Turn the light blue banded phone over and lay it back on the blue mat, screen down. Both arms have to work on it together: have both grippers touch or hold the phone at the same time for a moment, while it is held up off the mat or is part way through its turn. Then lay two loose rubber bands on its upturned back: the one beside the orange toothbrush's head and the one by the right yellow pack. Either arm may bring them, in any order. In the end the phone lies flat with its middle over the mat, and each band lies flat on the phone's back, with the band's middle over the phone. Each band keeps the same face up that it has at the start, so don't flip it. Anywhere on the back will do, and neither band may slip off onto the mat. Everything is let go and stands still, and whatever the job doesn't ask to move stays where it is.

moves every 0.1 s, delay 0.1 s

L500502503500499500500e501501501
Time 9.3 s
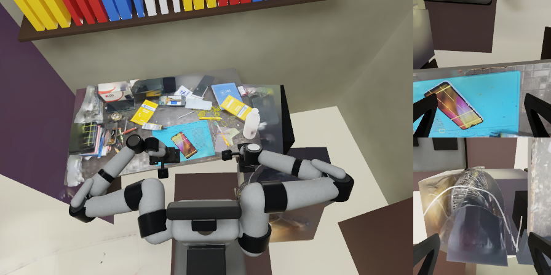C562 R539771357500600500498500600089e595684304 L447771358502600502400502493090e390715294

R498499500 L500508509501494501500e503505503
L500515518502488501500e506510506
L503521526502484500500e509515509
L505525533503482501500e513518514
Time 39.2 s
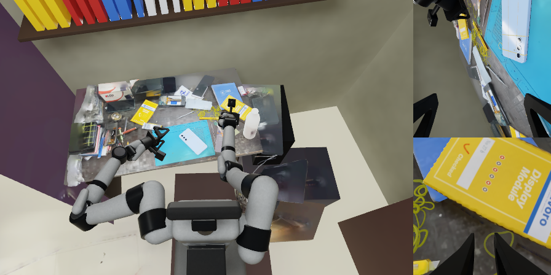C562 R527804444507575566599501488020e520737334 L444768393566545560461589477089e390719288

R502502500
R503503499
R503503499500501498480
R502503498500501498480
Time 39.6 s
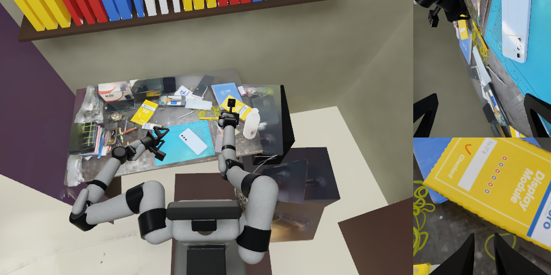C562 R527804445508574567599501488008e521736335 L444768393566545560461589477089e390719288

R501503497499501499492
R501502497
R501502498
R500502498
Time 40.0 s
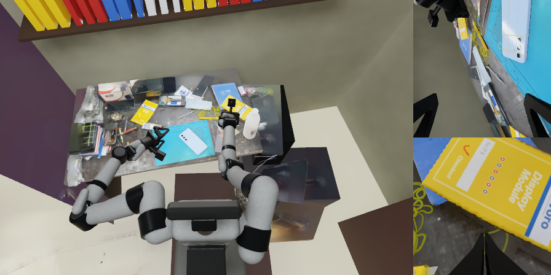C562 R528804445509574567599500487001e521737334 L444768393566545560461589477089e390719288

R497500495
R494496492
R490492489
R486486489
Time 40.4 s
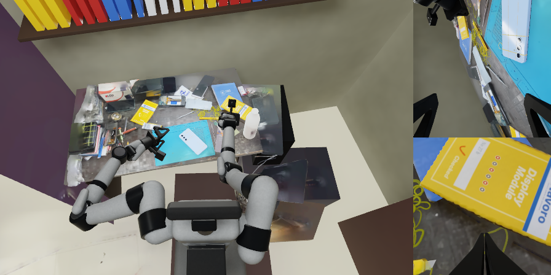C562 R526801442510574566599499486001e518741331 L444768393566545560461589477089e390719288

R486480491
R487477492
R492486495
R497496498
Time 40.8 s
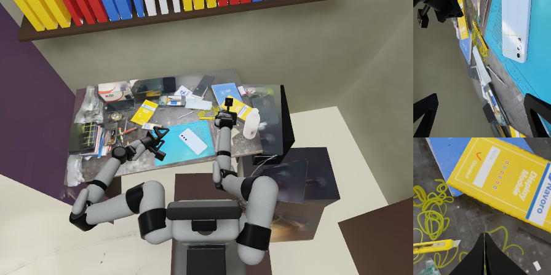C562 R522793440509574567599500487001e515744327 L444768393566545560461589477089e390719288

R499502498
R500502498
hold
hold
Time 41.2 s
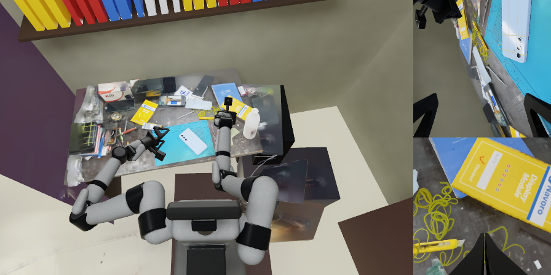C562 R522794440509574567599500486001e514744326 L444768393566545560461589477089e390719288

hold
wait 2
R493500496500496500499
R486500492500492500499
R476500485501487501499
